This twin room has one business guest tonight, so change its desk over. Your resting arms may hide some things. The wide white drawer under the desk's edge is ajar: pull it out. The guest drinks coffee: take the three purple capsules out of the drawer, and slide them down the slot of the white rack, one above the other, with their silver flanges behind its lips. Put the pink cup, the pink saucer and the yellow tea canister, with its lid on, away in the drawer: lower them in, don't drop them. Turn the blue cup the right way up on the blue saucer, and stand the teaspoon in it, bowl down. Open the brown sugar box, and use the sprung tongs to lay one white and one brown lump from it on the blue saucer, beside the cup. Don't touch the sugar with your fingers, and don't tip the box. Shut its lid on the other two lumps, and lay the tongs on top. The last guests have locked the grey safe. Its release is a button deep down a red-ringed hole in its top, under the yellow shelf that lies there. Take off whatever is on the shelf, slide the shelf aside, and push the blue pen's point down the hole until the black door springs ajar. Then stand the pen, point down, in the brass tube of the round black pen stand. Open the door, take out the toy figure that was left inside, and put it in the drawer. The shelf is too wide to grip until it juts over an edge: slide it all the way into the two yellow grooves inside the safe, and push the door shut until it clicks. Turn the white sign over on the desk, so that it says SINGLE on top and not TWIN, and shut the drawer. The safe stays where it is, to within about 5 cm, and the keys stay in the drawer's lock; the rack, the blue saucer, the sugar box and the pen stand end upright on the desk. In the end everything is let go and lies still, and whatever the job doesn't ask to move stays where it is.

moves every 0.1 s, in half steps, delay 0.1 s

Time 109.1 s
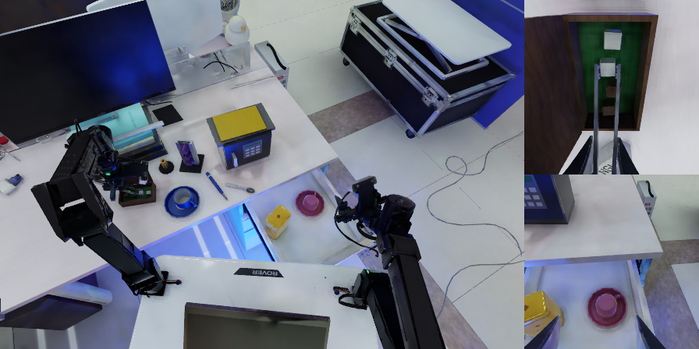C560 R565683339466550580592500539055 L389700349489599498520500402018

L502506501500500500494
L502506501500500500494
L500504500500500500504
hold
hold
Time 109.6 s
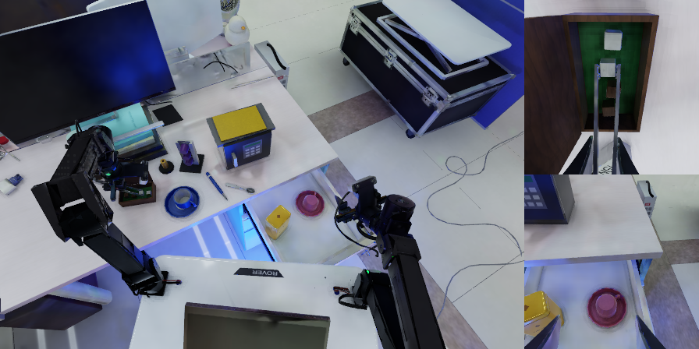C560 R565683339466550580592500539055 L389701349489599498520501402018

hold
L500478500
L500454500
L521426491
L543410478
L577430461
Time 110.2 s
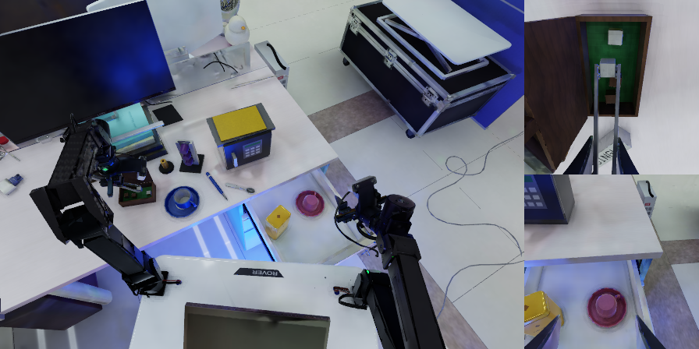C560 R565683339466550580592500539055 L391692349488599499520502402018

L599458450
L594518455496496498500
L576562463498494499500
L550570483500494500500
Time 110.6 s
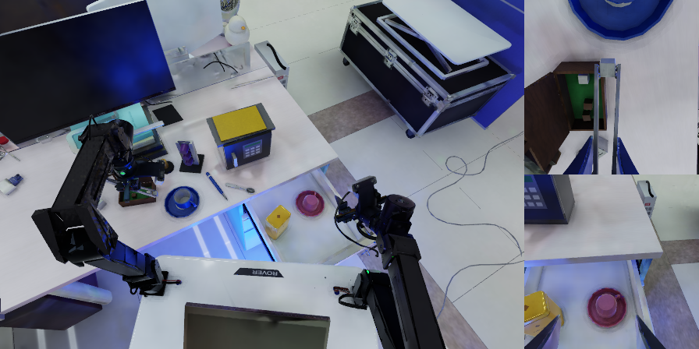C560 R565683339466550580592500539055 L409689341489599497518499402018

L535554498504494500500
L525540509506496501500
L520534508
L510518507
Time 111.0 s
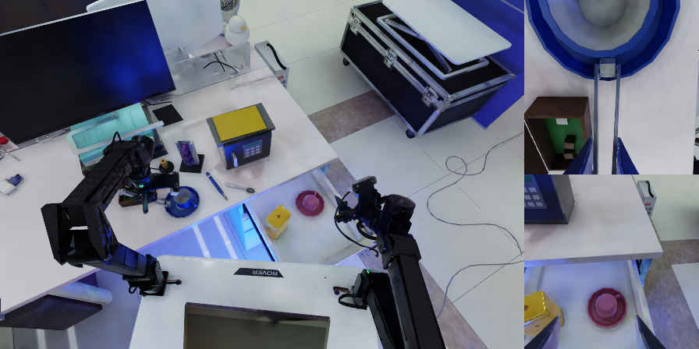C560 R565683339466550580592500539055 L415700339489599497521500402018

L503506504
hold
hold
L499498502501500498514
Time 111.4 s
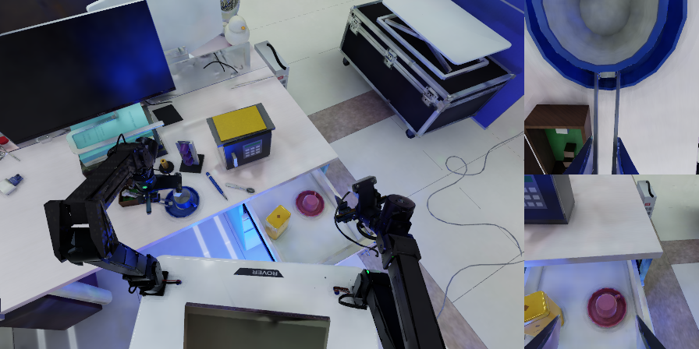C560 R565683339466550580592500539055 L416702339488599498521500402018

L499498502501500498506
L490478497
L480456494
L451442499499500502500
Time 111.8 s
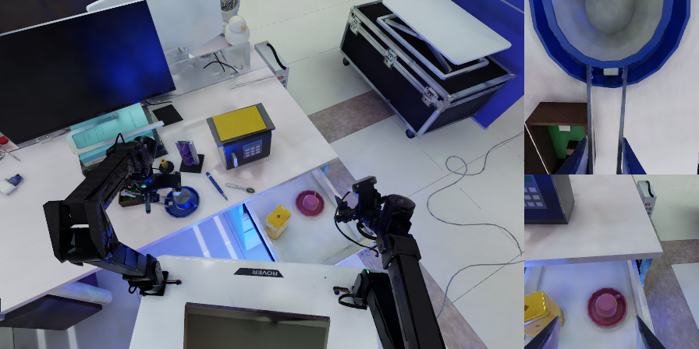C560 R565683339466550580592500539055 L415700340489599499522501402026

L428440503
L401456509496504503500
L385474512495506504500
L389494514495508504500
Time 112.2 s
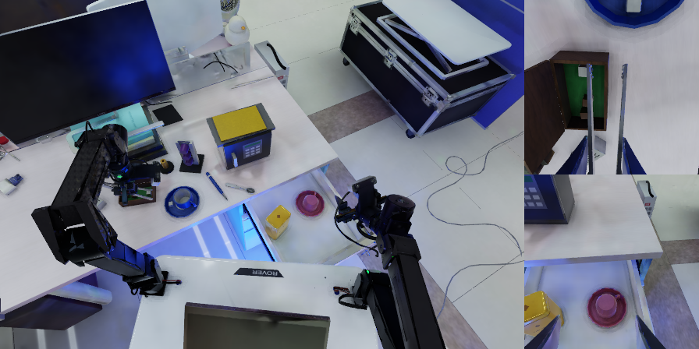C560 R565683339466550580592500539055 L400691342488599499524502403026

L399504517496508503500
L425508515499506502500
L444508511
L472502506
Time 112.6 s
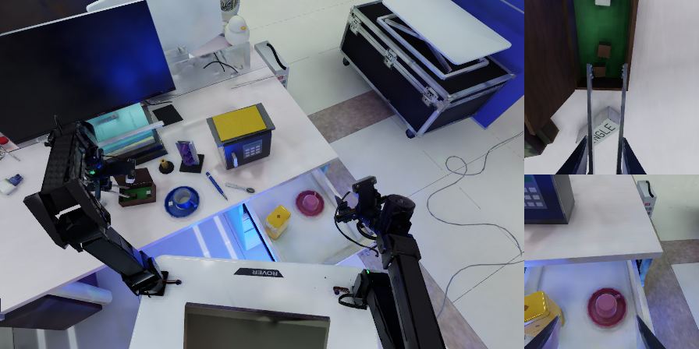C560 R565683339466550580592500539055 L382692345486599497522500403026

L491498504
L499496502
L499496502
L497496501
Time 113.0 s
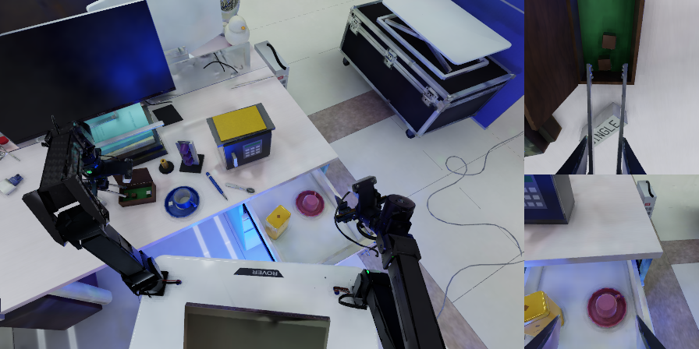C560 R565683339466550580592500539055 L380693345486599497521500402026

L497496501
hold
hold
hold
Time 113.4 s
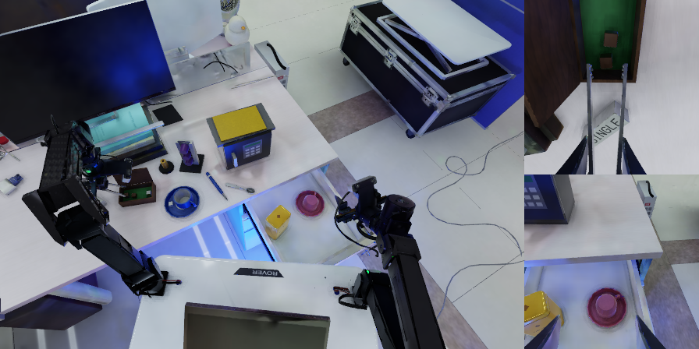C560 R565683339466550580592500539055 L380692346486599498520501402026

hold
L509514500
L516530499
L518536500
L515530506
L511524508
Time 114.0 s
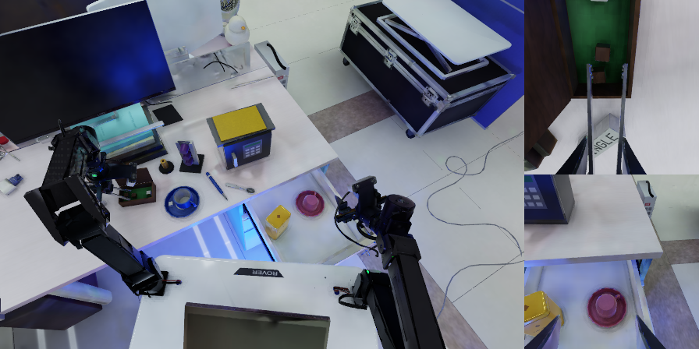C560 R565683339466550580592500539055 L382698345487599497520499402026

L510524507
L507516504502500501485
L504508502500500500485
L499502502500498500492
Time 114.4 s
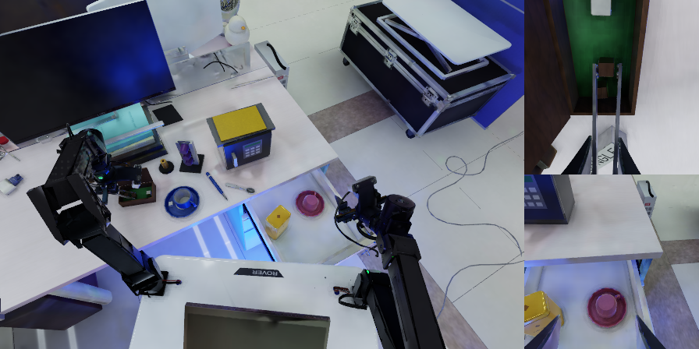C560 R565683339466550580592500539055 L384701346486599497520500402019

L500502500499498502494
L502502501500500500494
L500502500500500500494
L500502500500500500504
hold
L500478500
L500452500
L514424503500518500500
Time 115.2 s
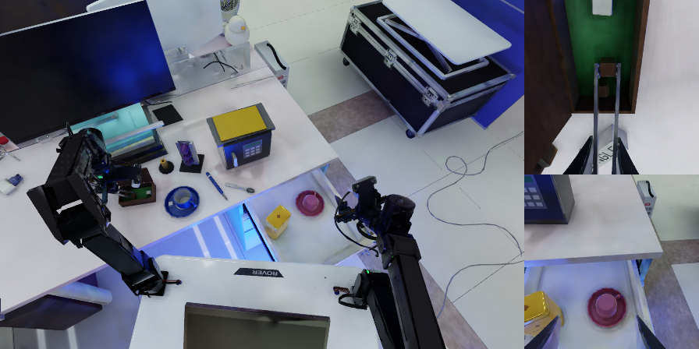C560 R565683339466550580592500539055 L384699346486599497520500402018

L529408504500538500500
L566428517497560501500
L593456526496572500500
L607496533496578500500
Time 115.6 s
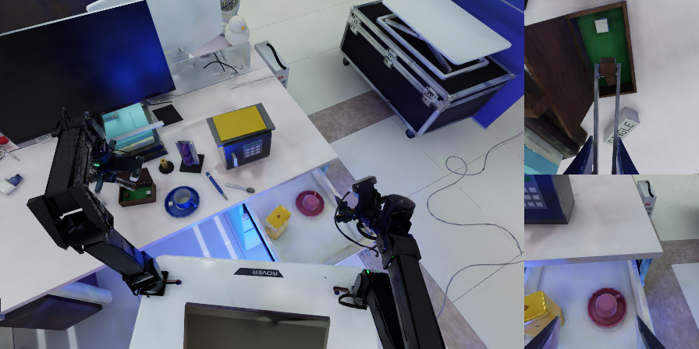C560 R565683339466550580592500539055 L392686350485599502494501400018

L605516537500576500500
L598542538502574501500
L591554541502572501500
L567554528502552501500
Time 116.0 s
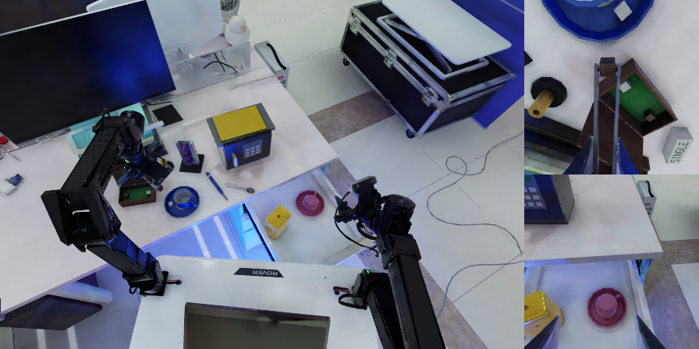C560 R565683339466550580592500539055 L412691356488599507447500415018

L546550515503534499500
L527540501502516501500
L518534496502506501500
L508518497
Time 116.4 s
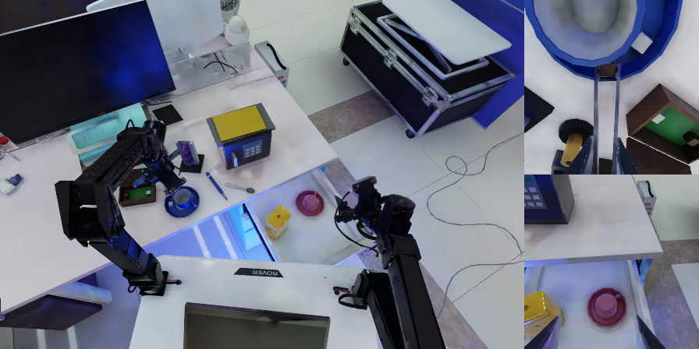C560 R565683339466550580592500539055 L421700357490599509431500427018

L499504502
hold
hold
hold
L497498501502500501514
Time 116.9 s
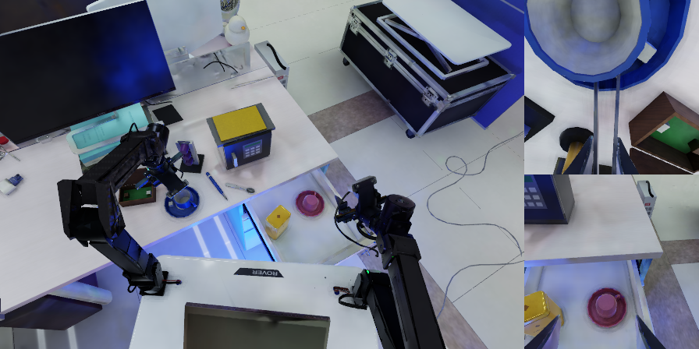C560 R565683339466550580592500539055 L422702357490599510431500428018

L497500501502500501506
L489474508
L481450515
L456424515500484500500
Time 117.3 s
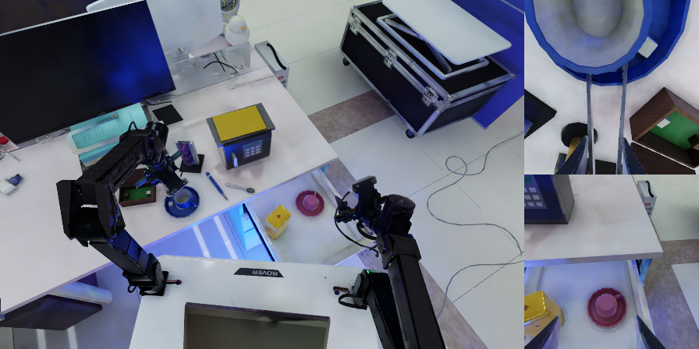C560 R565683339466550580592500539055 L421699359490599511431501428026

L437412508496472500500
L420404501496458500500
L415404498494452499500
L399420499495446497500
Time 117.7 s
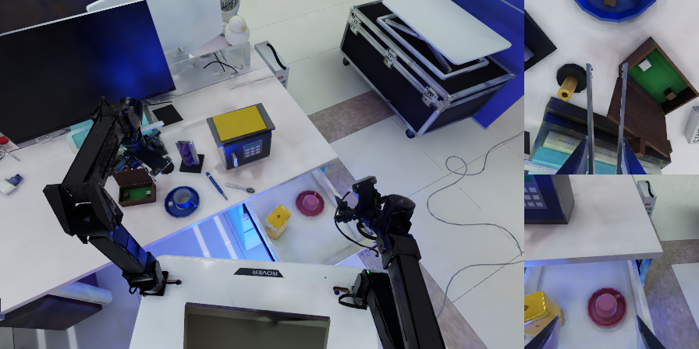C560 R565683339466550580592500539055 L408681363488599510447502415026

L389438500495444497500
L379476502495442497500
L376502503495442497500
L408546503496448498500
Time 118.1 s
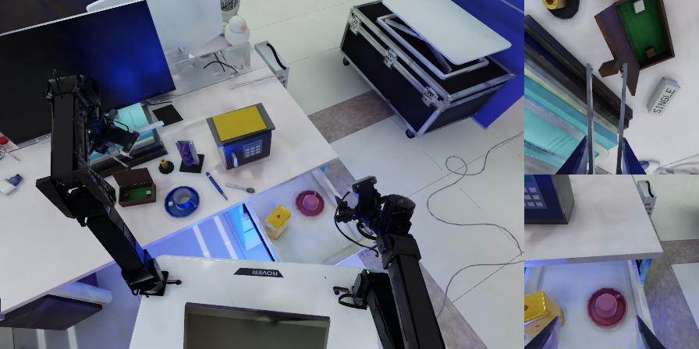C560 R565683339466550580592500539055 L385671366486599505481502402026

L441574505498456499500
L485572508502474496500
L505562507504488497500
L511540483505494487500
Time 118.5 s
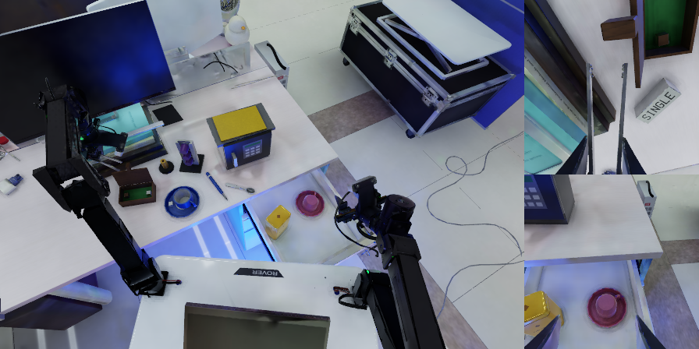C560 R565683339466550580592500539055 L375684366486599498505498400026

L506520463506494476500
L504512450507494470500
L504514446505496469500
L513516446507496465500
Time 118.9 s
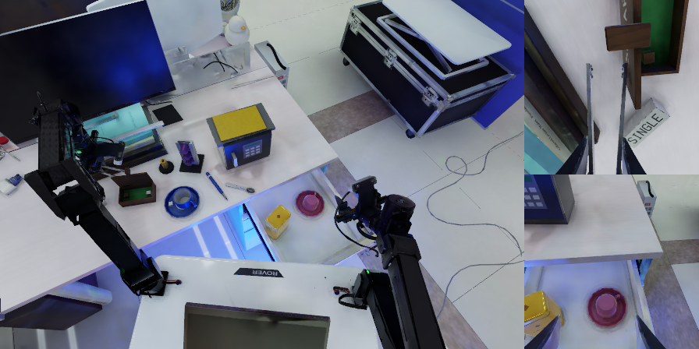C560 R565683339466550580592500539055 L375690358500600499511499401026

L519514447507496461500
L563516470510496451500
L606518492511496440500
L633516509512496434500
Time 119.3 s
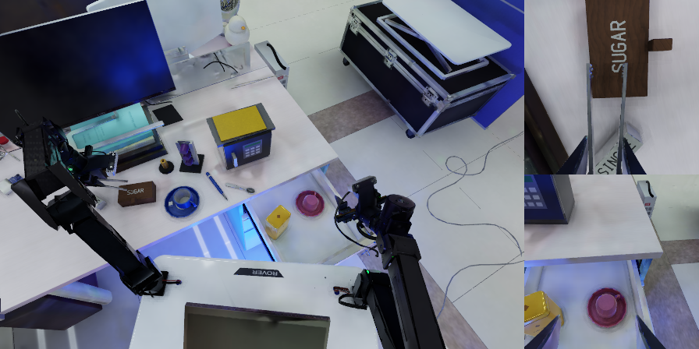C560 R565683339466550580592500539055 L381694350526597503516499401026

L633512513512492434500
L607506511512492447500
L579500512510492460500
L542496511507496479500
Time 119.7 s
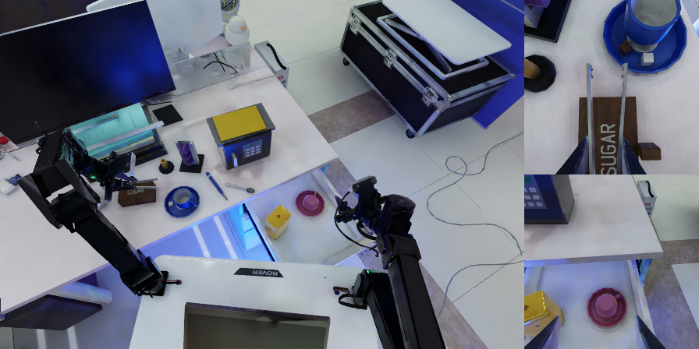C560 R565683339466550580592500539055 L402698351557581509518498402026

L520492506506498489500
L508494502503498495500
L508494502503498495500
L507492504503498495500
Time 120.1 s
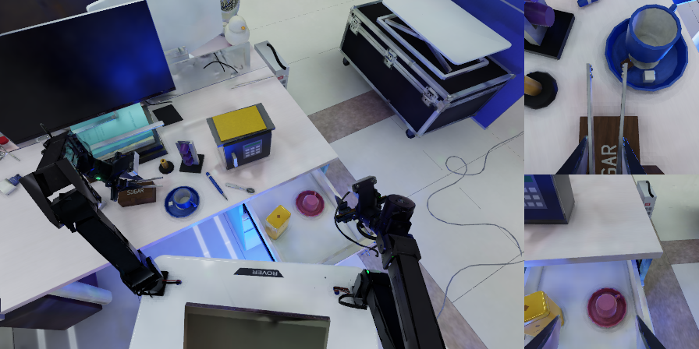C560 R565683339466550580592500539055 L405698352561579511519499402026

L508492502503498495500
L504492500
L503496499
hold
